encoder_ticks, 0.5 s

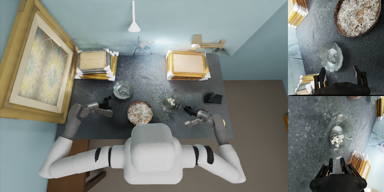R joints -38 50 15 -107 -48 -40 25, 318 -290 98, 49 55 -68, 53 43 73, 19. L joints 49 72 -33 -117 0 -17 -48, 351 278 198, 38 -55 -74, -77 25 -58, 72. Camera 58 34 1259, 31 0 -95, -2 -100 -1
1618,2611,2221,831,1504,1594,2330,19,2609,2871,1668,722,2053,1851,1502,72

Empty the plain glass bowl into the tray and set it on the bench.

1644,2573,2174,885,1349,1569,2200,19,2609,2871,1668,722,2053,1851,1502,72
